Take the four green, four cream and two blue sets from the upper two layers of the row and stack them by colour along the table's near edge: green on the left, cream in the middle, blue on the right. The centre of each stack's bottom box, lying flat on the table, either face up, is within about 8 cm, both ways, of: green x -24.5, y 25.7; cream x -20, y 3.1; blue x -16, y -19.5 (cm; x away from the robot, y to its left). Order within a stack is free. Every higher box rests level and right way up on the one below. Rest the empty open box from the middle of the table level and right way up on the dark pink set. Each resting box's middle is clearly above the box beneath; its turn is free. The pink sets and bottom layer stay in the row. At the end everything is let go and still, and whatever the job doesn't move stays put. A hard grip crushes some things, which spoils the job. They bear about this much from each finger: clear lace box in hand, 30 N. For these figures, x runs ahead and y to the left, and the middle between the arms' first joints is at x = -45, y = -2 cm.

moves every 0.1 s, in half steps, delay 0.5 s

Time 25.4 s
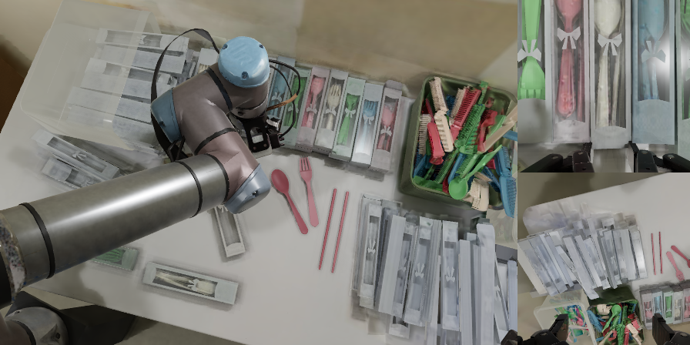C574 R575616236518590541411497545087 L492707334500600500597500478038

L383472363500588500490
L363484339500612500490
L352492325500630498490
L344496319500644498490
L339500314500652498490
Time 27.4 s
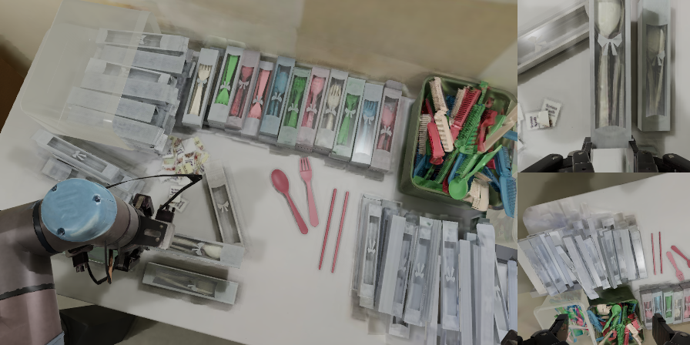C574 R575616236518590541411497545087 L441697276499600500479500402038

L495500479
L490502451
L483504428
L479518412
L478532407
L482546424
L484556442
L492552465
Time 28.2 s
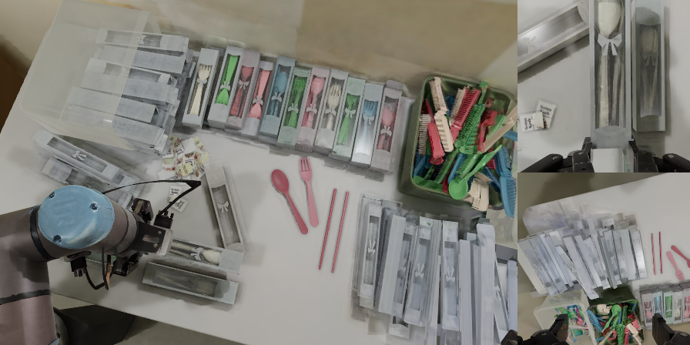C574 R575616236518590541411497545087 L440697273500600500478500403038

L495546481
L496534491
L497522497
L498512499
L500506500
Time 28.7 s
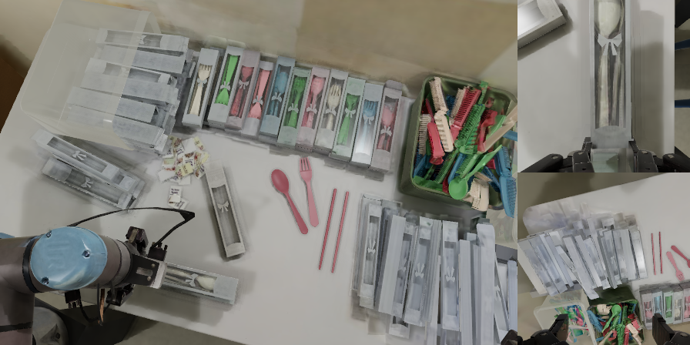C574 R575616236518590541411497545087 L438702261500600500478500403038

hold
hold
hold
hold
hold
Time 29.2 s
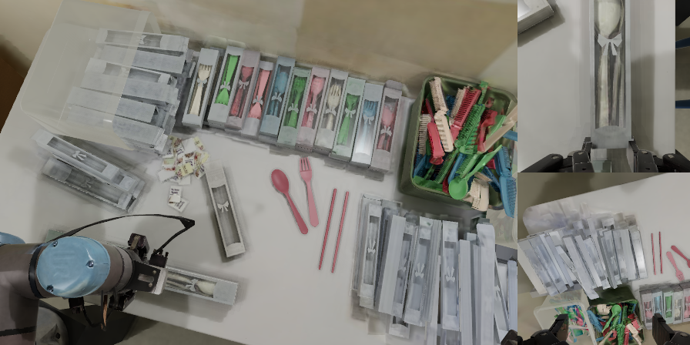C574 R575616236518590541411497545087 L437707259500600500478500403038

hold
L500484500500500498514
L500470500500500498514
L501436506500496498514
L502406510500492500514
L509392539500476500507
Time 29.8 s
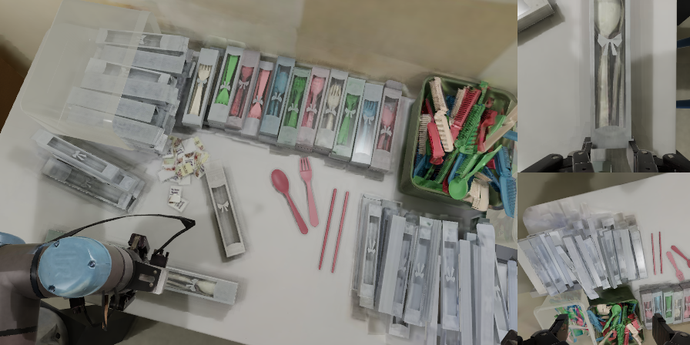C574 R575616236518590541411497545087 L437707259500600500478500402038

L516388566500462500500
L529412612500438500500
L538438653500418500500
L547464690500398500500
L555482715500382500500
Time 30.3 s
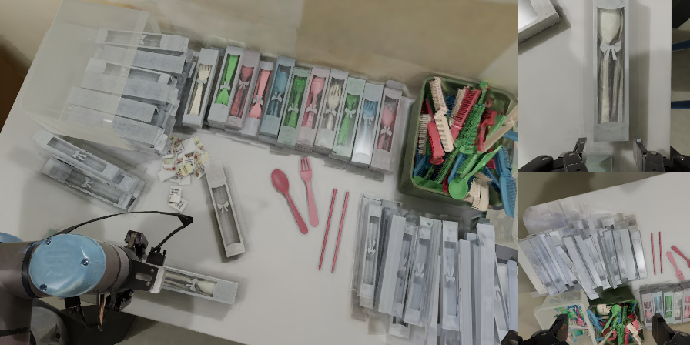C574 R575616236518590541411497545087 L438701259500600500479500402052

L559494731500370500500
L559500739500360500500
L560502743500360500500
L560504743500362500500
L557504731500374500500
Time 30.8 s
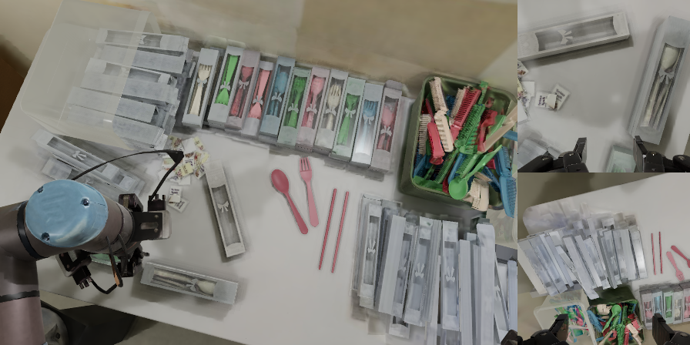C574 R575616236518590541411497545087 L442689276500600500513500401052

L551504716500384500500
L542504677500406500500
L531502641500424500500
L520502594500448500500
L512502559500466500500
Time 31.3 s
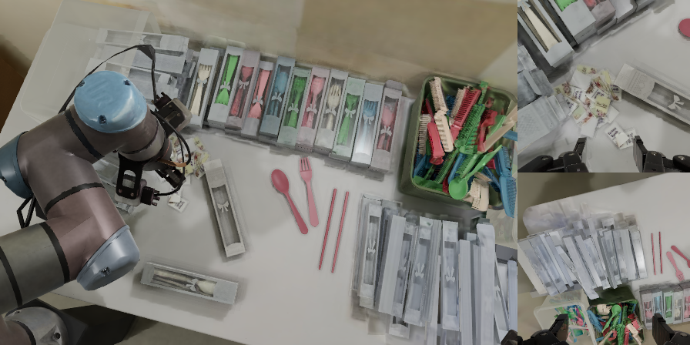C574 R575616236518590541411497545087 L452688311500600500574500433052

L505502532500480500500
L502502516500488500500
L500500508
hold
hold
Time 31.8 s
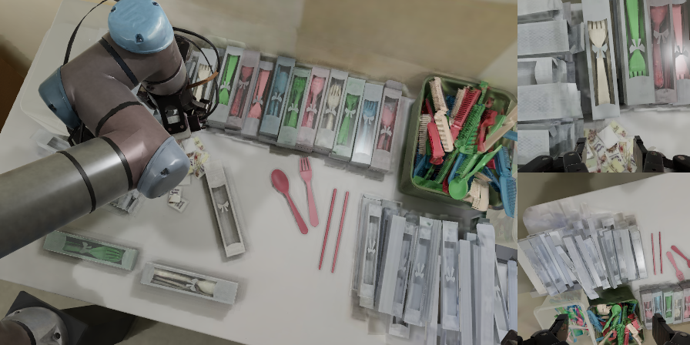C574 R575616236518590541411497545087 L458688336500600500597500474052

hold
hold
hold
hold
L501508498
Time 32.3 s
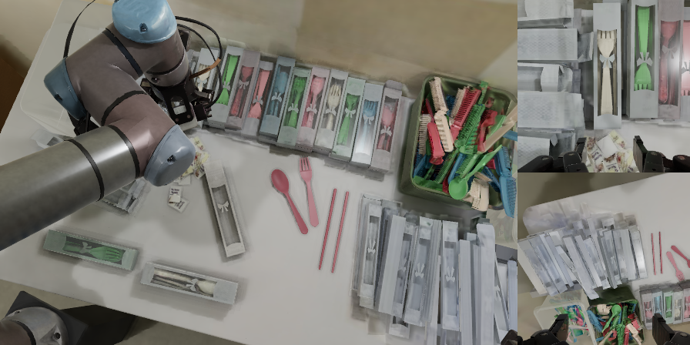C574 R575616236518590541411497545087 L459688339500600500598500481052

L501516498
L500538498
L501560498
L501582498
L501596498
L501596498
L501592498
L501570498
L501550498
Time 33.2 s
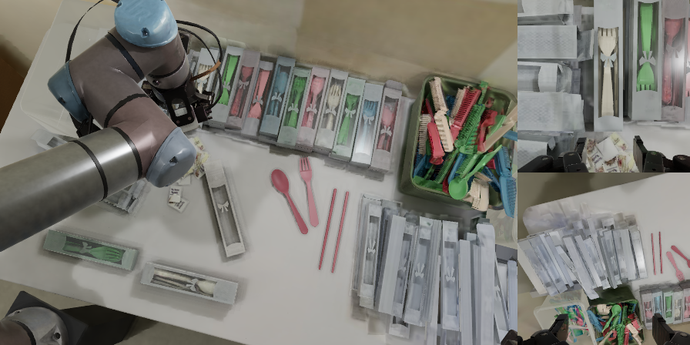C574 R575616236518590541411497545087 L459692340500600500598500482052

L501530498
L502518500
L502508500500500500478
L502504500500500500478
L501502498500500500478
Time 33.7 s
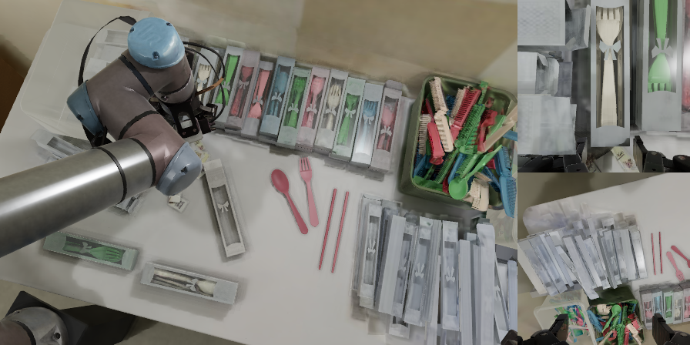C574 R575616236518590541411497545087 L459705340500600500598500482052

hold
L501482496500500500491
L499462494500500500493
L496430482500506500493
L494402475502510500493
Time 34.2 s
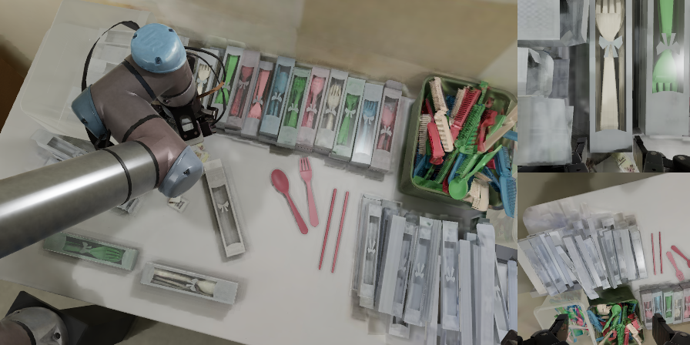C574 R575616236518590541411497545087 L459707340500600500598500482045

L486404440502530500490
L477414411502548500490
L463440363500580500490
L453462326500608500490
L444480297500636500490
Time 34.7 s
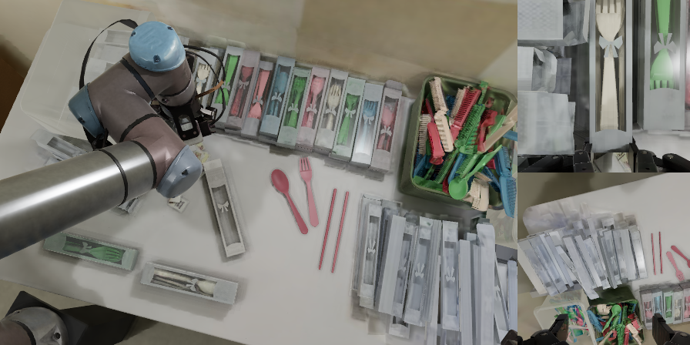C574 R575616236518590541411497545087 L458704338500600499598500481038

L438490280500656500490
L436496275500666500490
L436500273500670500490
L441502296500658500490
L446502317500644500490
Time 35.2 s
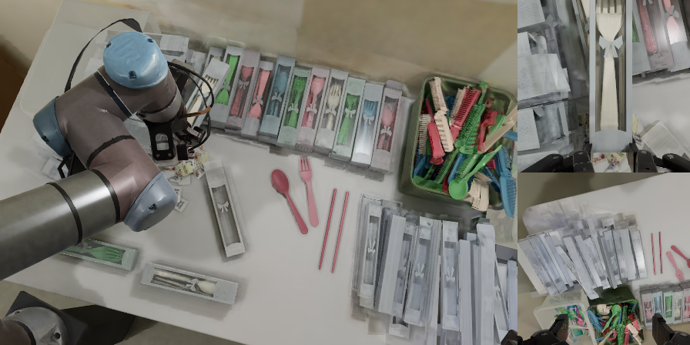C574 R575616236518590541411497545087 L455693323500600500588500452038

L458502364500614500490
L469502403500588500490
L480502441500556500490
L488502466500534500490
L494500483500518500490
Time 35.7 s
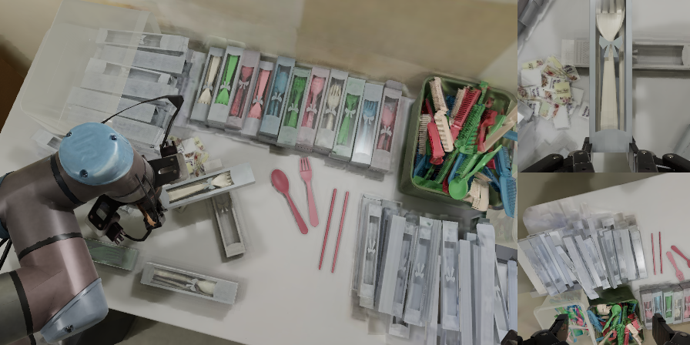C574 R575616236518590541411497545087 L446692290500600500523500403038

L496500491500508500490
L497500497
hold
hold
hold
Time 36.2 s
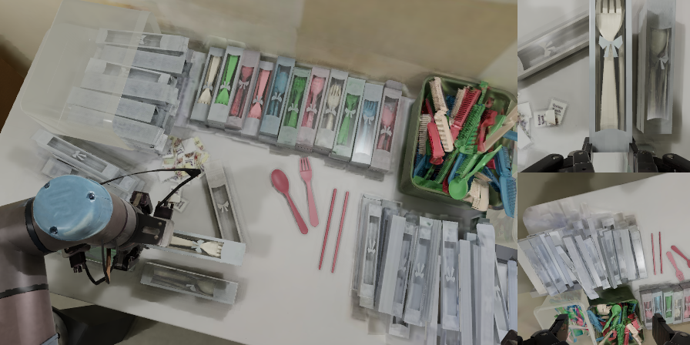C574 R575616236518590541411497545087 L442692276500600500480500402038

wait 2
L498500490
L495500479
L490502451
L485506428
L482520414
L478532409
L482546426
